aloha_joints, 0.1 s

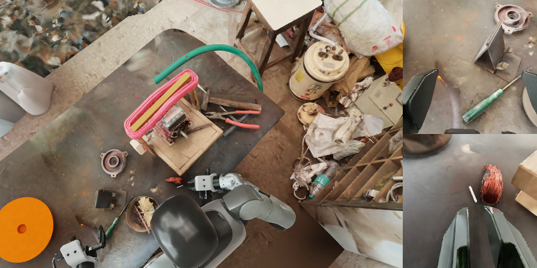R joints 28 -23 12 -45 -6 16 41, 141 -56 25, 52 70 -48, 80 -59 0, 14. L joints -6 48 53 -42 2 86 -82, 223 288 141, 76 -28 -59, -32 -95 3, 82. Camera 66 -58 1008, 20 -15 -97, -64 -77 -1
[-0.101, 0.843, 0.930, -0.729, 0.030, 1.498, -1.428, 1.00, 0.494, -0.400, 0.216, -0.786, -0.103, 0.283, 0.715, 0.17]

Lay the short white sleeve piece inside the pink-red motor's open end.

[-0.101, 0.843, 0.930, -0.729, 0.030, 1.498, -1.428, 1.00, 0.495, -0.397, 0.227, -0.800, -0.105, 0.285, 0.714, 0.16]
